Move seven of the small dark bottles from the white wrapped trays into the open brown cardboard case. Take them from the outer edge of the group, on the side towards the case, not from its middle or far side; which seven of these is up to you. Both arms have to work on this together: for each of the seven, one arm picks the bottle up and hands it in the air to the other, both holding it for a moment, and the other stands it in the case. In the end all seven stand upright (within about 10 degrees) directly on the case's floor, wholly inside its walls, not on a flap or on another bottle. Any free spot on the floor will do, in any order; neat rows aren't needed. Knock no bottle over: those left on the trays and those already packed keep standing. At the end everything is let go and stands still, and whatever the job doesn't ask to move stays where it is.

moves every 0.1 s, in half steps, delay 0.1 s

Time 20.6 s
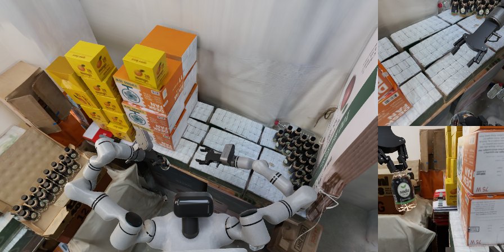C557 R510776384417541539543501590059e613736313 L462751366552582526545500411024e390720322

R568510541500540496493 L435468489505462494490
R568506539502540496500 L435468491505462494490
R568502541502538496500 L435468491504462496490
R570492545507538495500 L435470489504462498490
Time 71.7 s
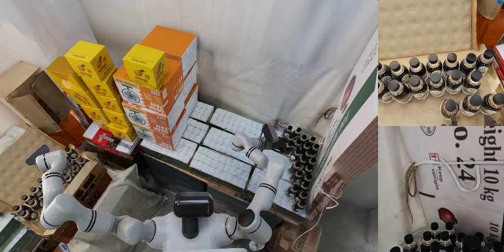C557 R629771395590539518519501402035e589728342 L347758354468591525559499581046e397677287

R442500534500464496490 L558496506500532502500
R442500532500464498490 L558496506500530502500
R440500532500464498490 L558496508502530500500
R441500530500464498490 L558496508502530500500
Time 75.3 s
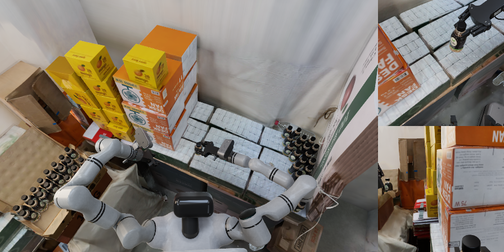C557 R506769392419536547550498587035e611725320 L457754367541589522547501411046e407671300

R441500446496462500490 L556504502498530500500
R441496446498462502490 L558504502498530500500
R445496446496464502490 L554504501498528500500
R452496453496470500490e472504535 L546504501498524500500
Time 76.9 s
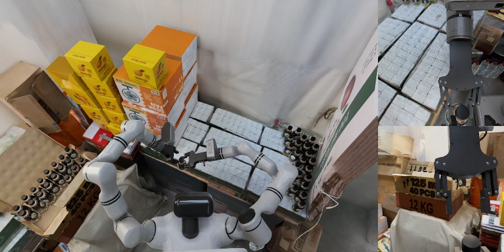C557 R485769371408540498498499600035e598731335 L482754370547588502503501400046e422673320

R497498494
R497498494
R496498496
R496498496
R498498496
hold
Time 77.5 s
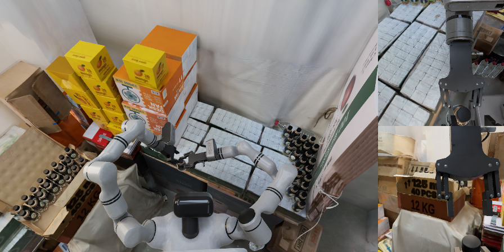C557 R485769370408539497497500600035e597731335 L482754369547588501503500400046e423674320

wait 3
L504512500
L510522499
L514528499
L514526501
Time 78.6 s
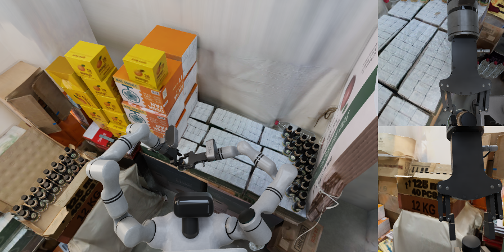C557 R485769370408539497497500600035e598731335 L485761370547588501503500400046e424675323

L506512501
L506514499
L506512501
L506508501
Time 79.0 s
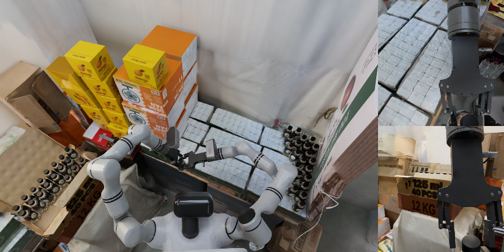C557 R485769370408539497497500600035e598731335 L486763370547588501503500400046e425675323

L502504500500500500460
L502502500500500500460
L500500500500500500466
L500500500500500500477
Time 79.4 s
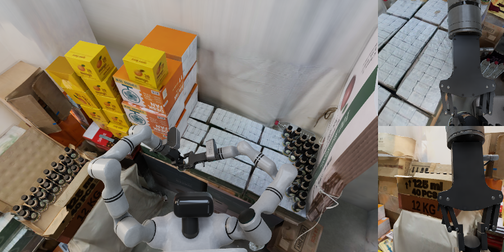C557 R485769370408539497497501600035e598731335 L486764370547588501503500400024e425675324

L500500500500500500477
L500500500500500500477
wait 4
R500500500502500500527
R500500500502500500527
R500502500500500500523
R500502500500500498506
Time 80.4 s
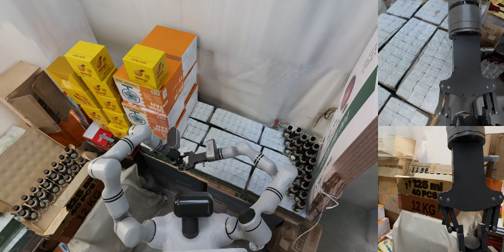C557 R485769370408539497497500600057e598731335 L486764370547588501503500400024e425675324

hold
hold
hold
R510502501 L494496499
R518500502 L486492499
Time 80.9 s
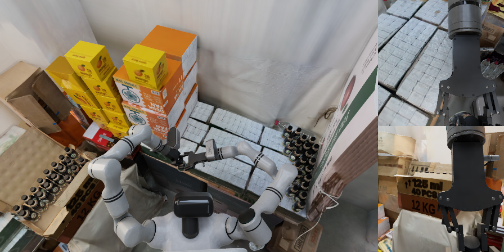C557 R485769370408539497497500600060e598731335 L486764369547588501503500400024e425675323

R537500510500506500500 L468484501502496500490
R549502515500512500500 L456480500502492500490
R560506524498522496500 L446476497500484500490
R563506535499530494500 L442474492500476500490
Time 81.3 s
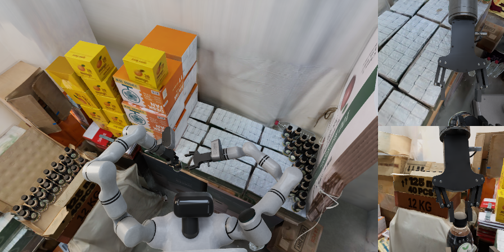C557 R492770372408540502503500600060e602730331 L480762369547588503507499400024e421674320

R566506541501534494500 L441474492502472500490
R566508543499536494500 L442472492504470500490
R566510543499536494500 L442470494504468500490
R568510541499536494500 L442470492504468500490
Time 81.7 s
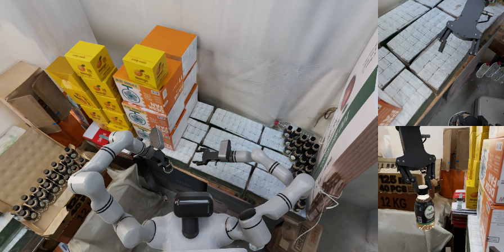C557 R505771380413543523526500597060e610725321 L467757366544589512528499404024e413671309

R569512537499536494486 L444470492504468500490
R569510537499536494486 L444470492504470500490
R569510535499536494490 L443472490502470500490
R569510535499536494500 L441474488502470500490
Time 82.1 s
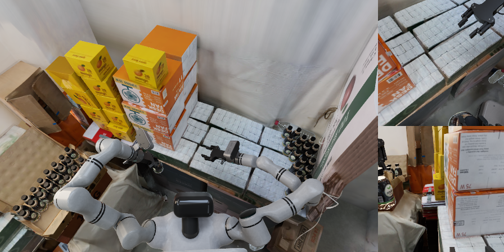C557 R518773387423547544550500587047e614718313 L456752364539589522550499413024e406671296

R569510533498536496500 L443474490502470500490
R569506533498536496500 L443472490502470500490
R569508529496536496500 L443472490502470500490
R569502531498534496500 L443474488502468500490
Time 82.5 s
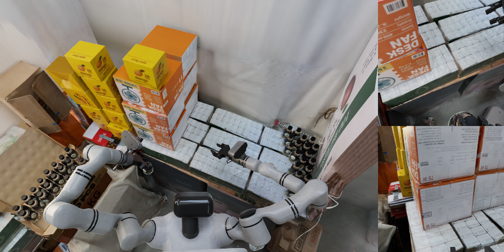C557 R532776394439550561571501571046e614709310 L443748361533590530569499427024e399675287

R569502529500534498500 L443474488504470500490
R568504527500536498500 L443474490504470502490
R568506523498536498500 L441476490502468502490
R566500525500534498500 L441478490502470500490
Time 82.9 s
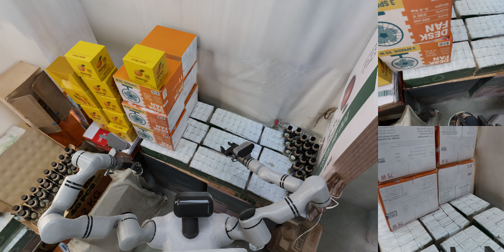C557 R547778399457552573586500550046e612702310 L431743358524590537584500446024e393681280

R568502521500534500500 L439484488500470500490
R569504517500536500500 L439488488500468500490
R571506513500536500500 L437494488500468500490
R567506511500534502500 L435498487502468500490
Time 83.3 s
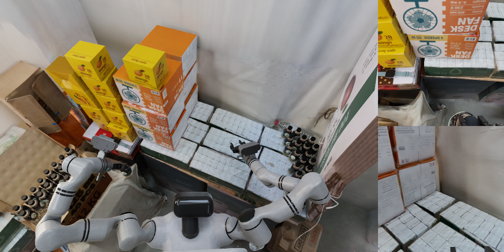C557 R562779403478553582596499527046e610699312 L419740355515590541594500466024e390685276

R568510505500534502500e510524503 L433498487502468500490
R568510503500536500500e512532503 L435500485500468500490
R573520495498538502500 L435500485500466500490
R571516493500536502500 L435500485500468500490
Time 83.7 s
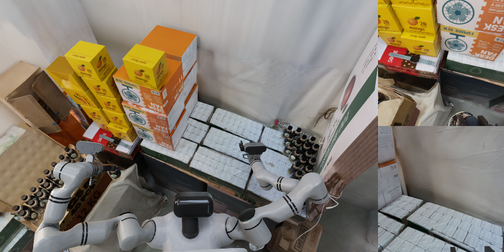C557 R576780405499552585600499502046e611703313 L406740352505590543599500489024e388689272

R567512489502534502500 L435498487500468500490
R568512485502534500500 L435498485500466500490
R566514481502536500500 L435500485500468500490
R565514476502536500500e505540511 L433500485500468500490e494510497
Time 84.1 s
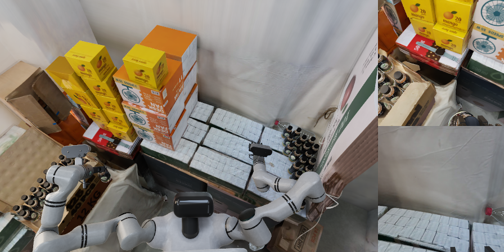C557 R592782402521551584597499476046e611707315 L394740349495590543599500512024e388691270

R561514472502534500500e505542509 L433500485500466500490e496508500
R564516466502536500500 L437498488500468500490
R560514462502536500500 L437498486500468500490
R556510461504534500500 L435500483498466502490
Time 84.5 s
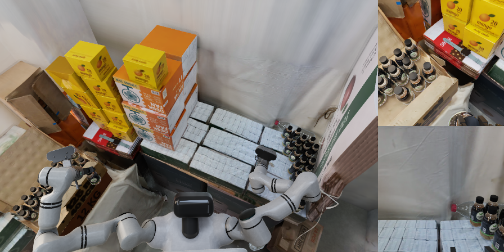C557 R605784396542549576588499452046e611715318 L380740346486590540594499535024e387692269

R554510459504534498500 L435500483498468500490
R553512453502536498500 L435500483498468500490
R547512449502536498500 L433500483500466500490
R545508448504534496500e495548508 L435498485500468502490
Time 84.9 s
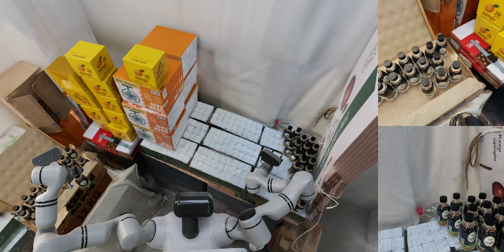C557 R617786387561546564572500431046e610722321 L368740343477591534583499556024e388690269

R542508446504534496500e495550506 L435498485500468502490
R542512440502536496500 L435498485500468500490
R536512443502532496500 L439498486500470500490
R529510451502528498500 L447498489500474500490
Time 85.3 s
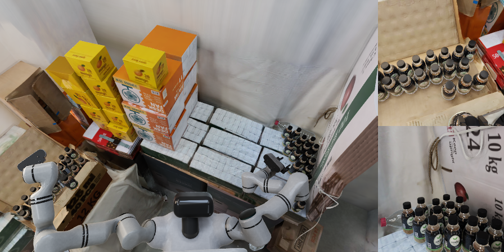C557 R627787376577542548553500415046e609730322 L355740339471591528568499574024e389688270

R522508460500522498500 L460498494502480500490
R517504470500518498500 L468498495502482500490
R513504473502516498500 L472498495502486500490
R510504477502512500500 L476498496502490500490
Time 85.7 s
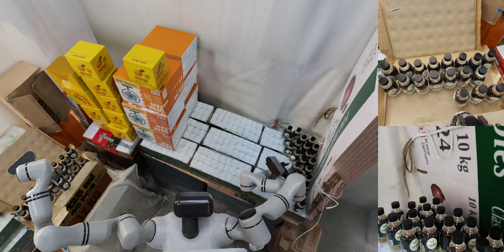C557 R631788368584540536540500408046e608734323 L347740338467591524556498583024e391685272

R508504481500510500500e495494510 L482500496500492500490
R508502485500508498500e493490513 L484500496500492500490
R505498492500506498500 L488498499500494500490
R505498490500506500500 L488498499502494500490
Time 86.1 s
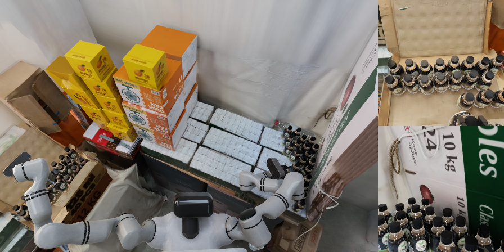C557 R633789364587540531534500406046e607734325 L344740336466591522551498586024e391684274

R505500488502508500500 L486498499502494500490
R507502487502508498500 L484498498502492500490
R503502492e493488511 L490498499
Re495484512 L496498502
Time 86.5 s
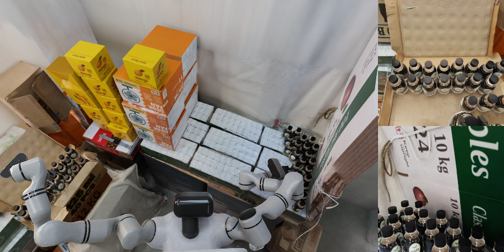C557 R634789362588539527529500404046e606734325 L341740336466591522547497588024e392683275

R500498504
hold
hold
hold
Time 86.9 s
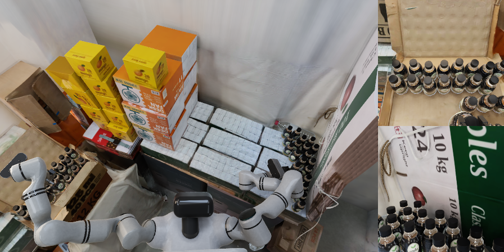C557 R635789362588539527529500404046e606733326 L341740336466591522547497588024e392683275

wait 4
R502502500 L492506503
R506504503 L483510508
R512510503 L470518517
R516514504 L459526524
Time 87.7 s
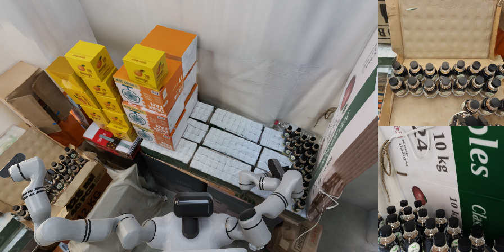C557 R635790362588539527529500404046e606733326 L338742337466591522547497588024e393682277

R518516504e502490500 L459536524
R518516504e502492498 L465542525500500500490
R518516506 L476556516
R518518506 L481566508
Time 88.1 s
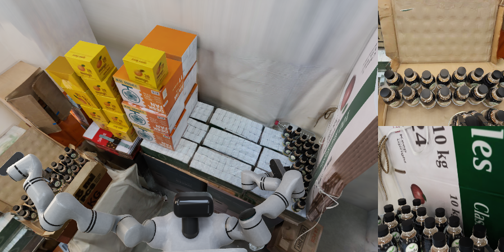C557 R638793363588539527529500404046e606732326 L331750342466591523548496588024e398676288

R518518504 L490572499
R518518504 L492570499
R518520504 L498570498
R518520504 L498570498
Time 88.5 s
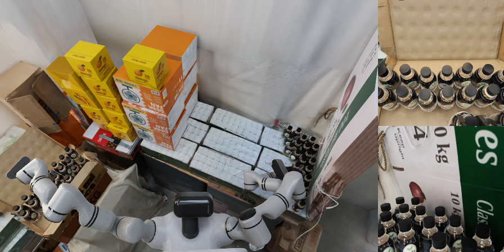C557 R642796364588538527529500404046e607733324 L328764343466591522548497588024e398677294

R516520504e508516483 L500568498
R516520504e508518481 L500566496
R510516501 L500550496
R506512501 L500532496
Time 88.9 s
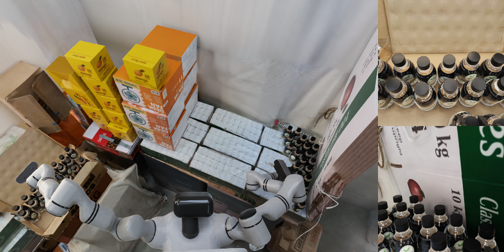C557 R646799365588538527529500404046e608735322 L328777343466591522548497588024e397679299

R502506502500500502460 L500514500500500500523
R500504500500500502460 L502506502500500500523
R498502500500500502467 L504504500500500498519
R498502500500500500467 L502502500500500498505
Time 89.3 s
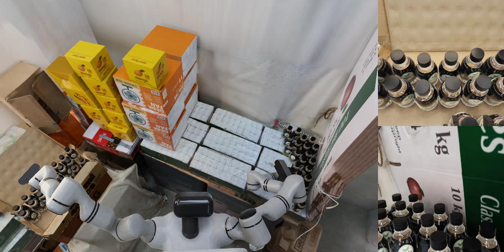C557 R646800365588539526529500404035e608736322 L328780343465591522547497588043e396680300

R498502500500500500467
L504502500
hold
hold
